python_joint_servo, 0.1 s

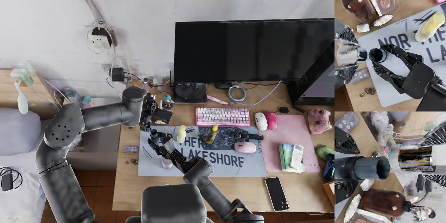R joints -7 -16 38 -108 -15 34 0, 481 75 98, 68 60 -42, 66 -75 0, 46. L joints -116 26 -123 -98 36 37 -60, 488 106 225, 0 0 -100, -93 36 0, 39. Camera 38 7 1233, 46 0 -89, 1 -100 0
right.servo_j([-0.117, -0.277, 0.656, -1.879, -0.255, 0.586, -0.003])
right.gripper.move(0.046)
left.servo_j([-2.033, 0.449, -2.143, -1.711, 0.629, 0.649, -1.039])
left.gripper.move(0.039)

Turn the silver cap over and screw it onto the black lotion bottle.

right.servo_j([-0.128, -0.280, 0.668, -1.872, -0.269, 0.581, -0.017])
right.gripper.move(0.024)
left.gripper.move(0.024)
